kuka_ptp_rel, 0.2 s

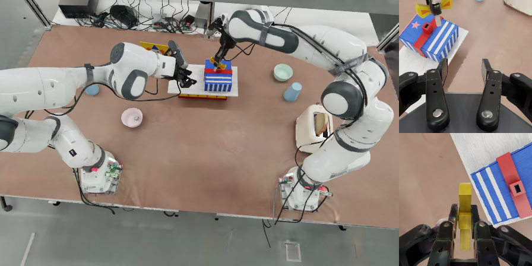R joints 21 14 21 -94 13 111 -26, 449 -47 348, -15 26 -95, 89 -38 -24, 16. L joints -47 -27 -13 -148 -29 166 27, 307 65 404, 34 -62 -71, -87 -49 1, 45. Camera -292 -4 1190, 40 2 -92, 8 -100 2

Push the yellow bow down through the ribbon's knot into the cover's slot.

R: PTP_REL {A1 1.63, A2 3.39, A3 -0.68, A4 4.71, A5 -5.83, A6 -2.50, A7 -4.25}
R: GRIP(0.5)
L: GRIP(44.9)
